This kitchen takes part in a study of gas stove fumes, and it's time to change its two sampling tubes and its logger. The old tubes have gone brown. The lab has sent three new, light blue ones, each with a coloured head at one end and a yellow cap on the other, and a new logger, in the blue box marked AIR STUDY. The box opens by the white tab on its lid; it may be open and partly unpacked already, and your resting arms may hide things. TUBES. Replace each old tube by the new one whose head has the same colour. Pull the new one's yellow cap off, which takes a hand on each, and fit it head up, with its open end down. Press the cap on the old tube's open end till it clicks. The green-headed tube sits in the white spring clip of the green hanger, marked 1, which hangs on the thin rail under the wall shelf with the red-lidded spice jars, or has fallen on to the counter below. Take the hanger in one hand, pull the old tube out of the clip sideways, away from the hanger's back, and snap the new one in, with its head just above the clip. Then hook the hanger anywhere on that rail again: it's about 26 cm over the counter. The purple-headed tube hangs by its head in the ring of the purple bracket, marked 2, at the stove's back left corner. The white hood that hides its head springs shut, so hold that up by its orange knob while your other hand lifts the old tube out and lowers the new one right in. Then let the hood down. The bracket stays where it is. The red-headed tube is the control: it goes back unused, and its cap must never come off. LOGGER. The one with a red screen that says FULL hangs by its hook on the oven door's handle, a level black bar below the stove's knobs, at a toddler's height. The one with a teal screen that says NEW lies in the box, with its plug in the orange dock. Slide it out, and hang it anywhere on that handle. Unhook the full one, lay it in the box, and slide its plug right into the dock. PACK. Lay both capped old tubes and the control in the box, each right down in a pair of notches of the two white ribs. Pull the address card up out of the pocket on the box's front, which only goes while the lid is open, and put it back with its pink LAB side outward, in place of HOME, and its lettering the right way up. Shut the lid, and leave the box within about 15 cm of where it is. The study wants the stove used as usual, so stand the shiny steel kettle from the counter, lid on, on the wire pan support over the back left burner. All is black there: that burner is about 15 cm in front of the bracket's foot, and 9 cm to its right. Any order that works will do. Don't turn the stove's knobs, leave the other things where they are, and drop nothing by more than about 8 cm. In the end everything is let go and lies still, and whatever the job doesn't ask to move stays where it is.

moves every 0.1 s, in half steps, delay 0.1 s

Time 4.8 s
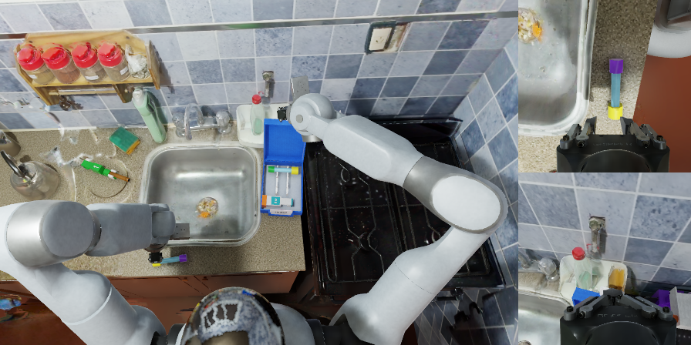C564 R514720407489579561598500518000e586640300 L410774308474596497513501401038e414617282

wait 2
R502508528 L499520490
R504514558 L497536482498498500500
R508518569 L498542472
R505538552 L495536484
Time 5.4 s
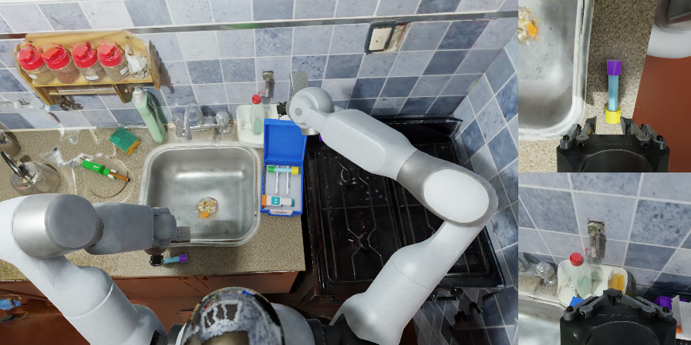C564 R514722416489579561598500519000e583643305 L410779305474596497514501401038e413619286

R502560538 L493534490
R498570526 L490530493
R497532486 L494518498
R495494448 L498506500
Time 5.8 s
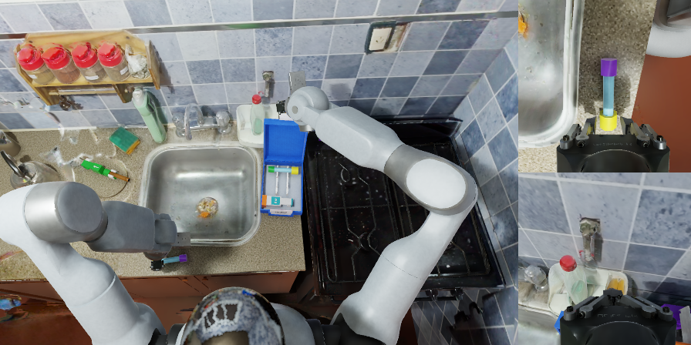C564 R514732420489579560598500518000e582646308 L408785303473596496514499401038e412623291

R492474429 Le512496501
R493482425 Le514496501
R493492421e538496468
R493496419e540502470
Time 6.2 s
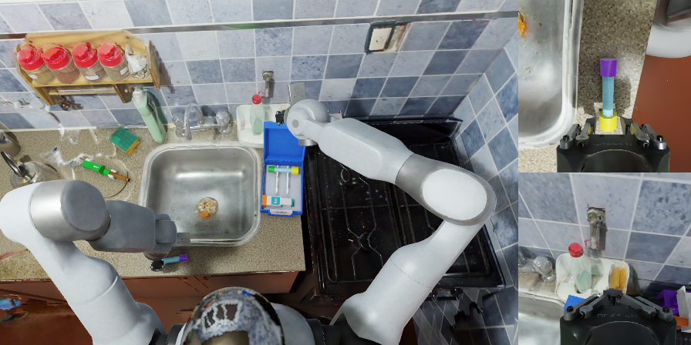C564 R513727405490578561599500517000e587643302 L409785304474596496514500401038e413623292

R491502419
R491506419
R493508419
R493512419e533514480
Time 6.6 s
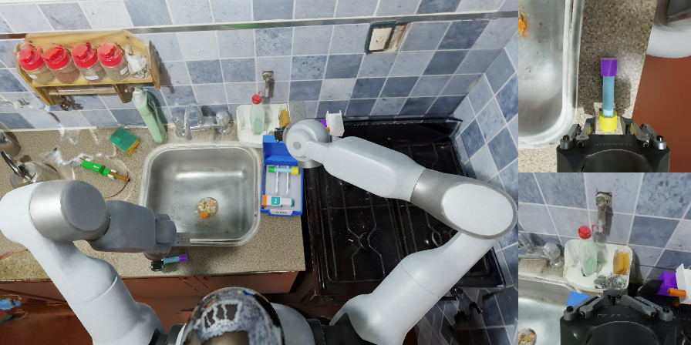C564 R512727391489579561598500517000e593643297 L408785304474596496514500401038e413623292

R493516421e535522484
R491518421
R493526421
R493530425
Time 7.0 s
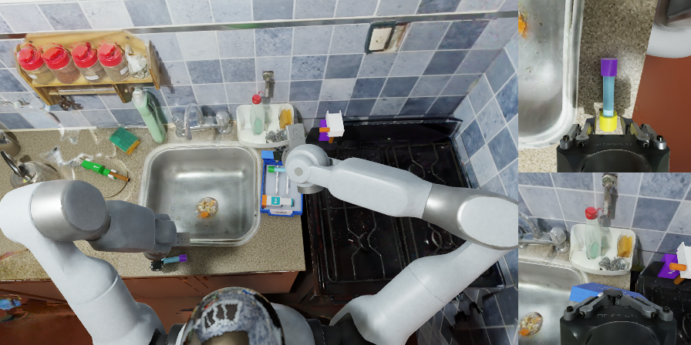C564 R511731377489578561598500517000e598646294 L408785304474596496514500401038e413623292

R495532426e522526497
R496540430e522534505
R492544439
R493542447
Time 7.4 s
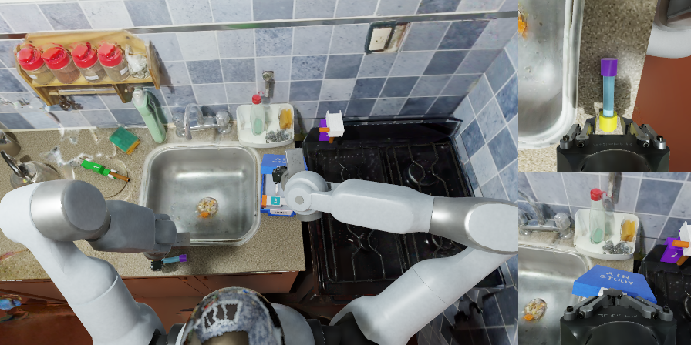C564 R510738363489578561598500518000e602650294 L408785304474596496514500401038e414623292

R496532460
R500528468e509528513
R500526474e511532515
R497524478
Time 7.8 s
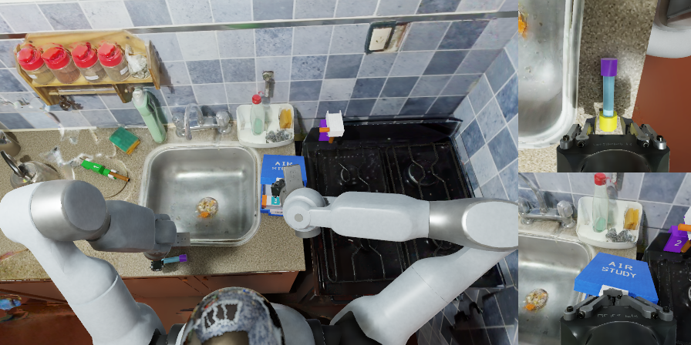C564 R510743358489579561598500518000e602653295 L408785304474596496514500401038e414623292

R497518482
R499514484
R501514484e506522508
R501514486e508526508
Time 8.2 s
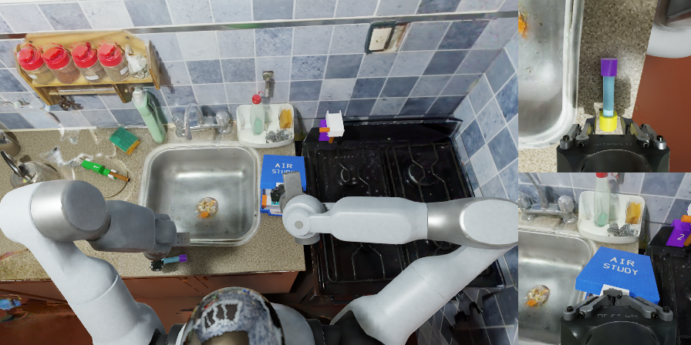C564 R509746356489579561598500518000e603656297 L408785304474596496514500401038e414623292

R499514486
R499510488
R500506492
R500504496
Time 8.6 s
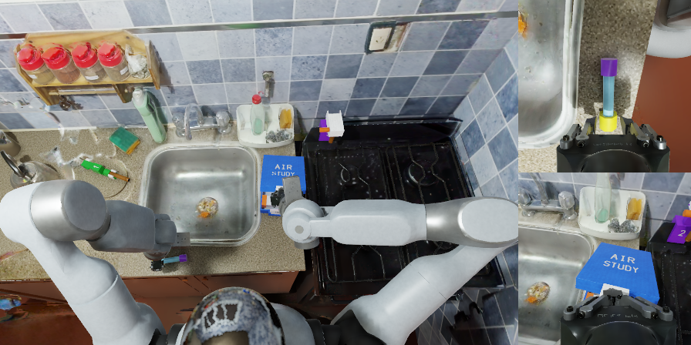C564 R509747354489579561598500518000e604658297 L408785304474596496514500401038e414623292

hold
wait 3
R518484493504494500540 L500500500500498500462
R533466490506488502540 L500500500500498500462
R529474492510488507534 L502470502500500498474
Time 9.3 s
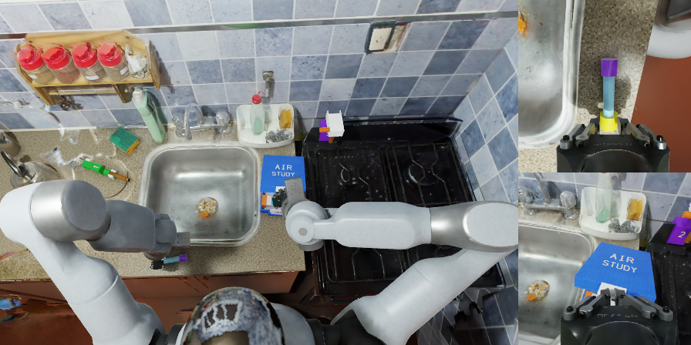C564 R513744353485576563597500524033e610661291 L409784304474596495515499401026e414621288

R518490497511488509514 L504440502500500498475
R514506493508486506500 L506426504502500496475
R510506495504492504500 L504452500
R512506495506488506500 L527472512507496484490
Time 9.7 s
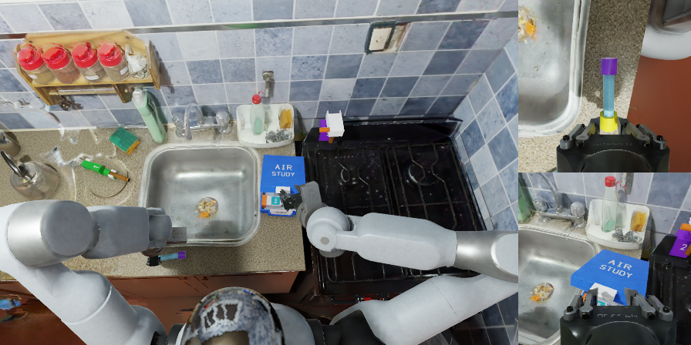C564 R515743353476571566594502533041e620669278 L410773305478597497515500401026e412615277

R514502497511480509500 L555478519510494471490
R518508495506490506500 L539484516509494481490
R516508495508488506500 L541492517509494479490
R514502497513480509500 L559494520510494469490
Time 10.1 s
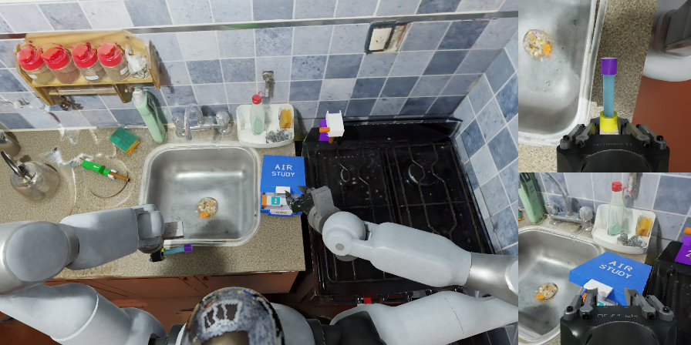C564 R517743352463564567589503545041e626680264 L420770309496600503520504402026e403615269

R526510494511480511500 L568492528512492465490
R524508495511480511500 L566494528514492465490
R528508500511482511500 L566494528514492463490e415536475
R530508500513482511500 L567492524512492463490e413544479
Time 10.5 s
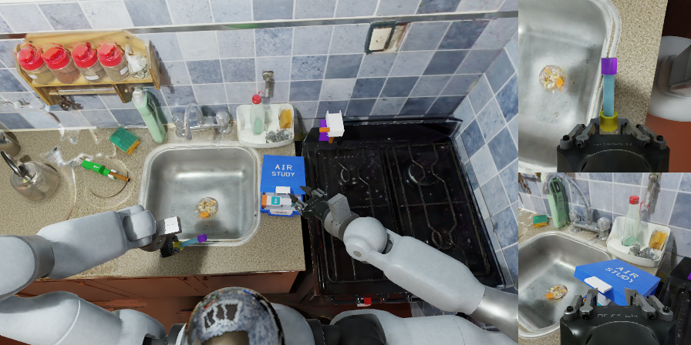C564 R520744351449555566581504559041e630692248 L433769315518598513526508404026e392619265

R530508502513482511500 L569492524512492463490
R530508502513482511500 L569494522512492465490
R528508500513480511500 L567496512512492465490
R524510497511480511500 L566498502512492463490e426564490
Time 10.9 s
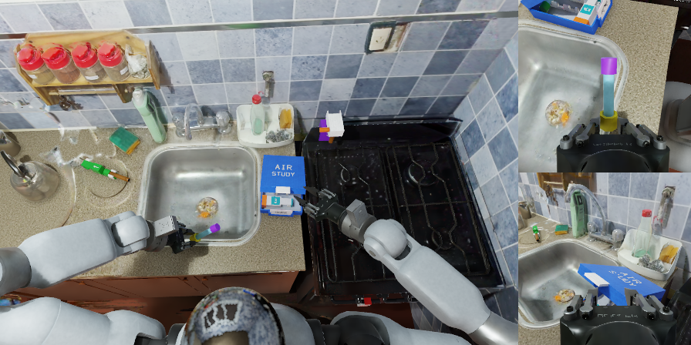C564 R523744350435544562569502572041e629701234 L447767321542588524534510406026e377629262

R515512489511480511500 L567500490510492463490e425572489
R505512478513480513500 L567500484510492463490
R490516459511480513500 L567500478510494463490
R477520447509480513500 L566500474510494465490
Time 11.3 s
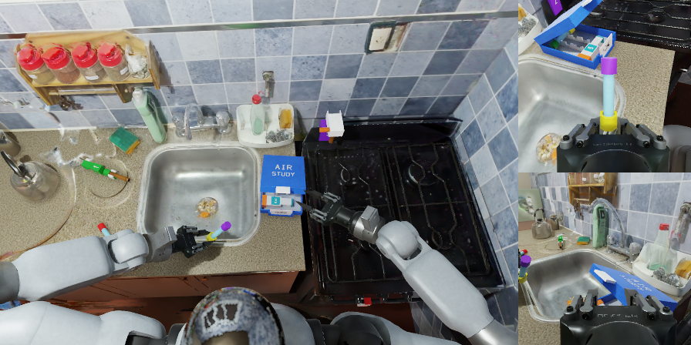C564 R523746344422532554557500582041e628702230 L460767320562571535541509409026e363644261

R465516442505484512500 L560500474510492467490
R463518442503486510500 L558500473508494466490e446604497
R469510454504490508500 L541502480505496476490e458588491
R467510454502490508500 L539502486505494476490
